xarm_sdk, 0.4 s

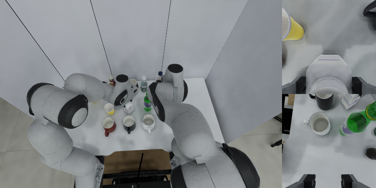R 322 -215 269, 0 0 -100, 99 13 0, 34. L 391 47 118, -3 -1 -100, 67 -74 -1, 55. Camera -151 -41 1105, 53 -1 -85, -6 -100 -2
right.set_servo_cartesian([321.7, -214.7, 268.8, 179.9, 0.2, 97.7])
right.set_gripper_position(371)
left.set_servo_cartesian([391.1, 47.1, 117.9, -179.2, 1.3, 42.2])
left.set_gripper_position(599)

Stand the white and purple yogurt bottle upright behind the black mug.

right.set_servo_cartesian([321.7, -214.7, 268.9, 179.9, 0.2, 97.7])
right.set_gripper_position(369)
left.set_servo_cartesian([387.2, 45.0, 107.8, -180.0, -0.1, 40.3])
left.set_gripper_position(488)
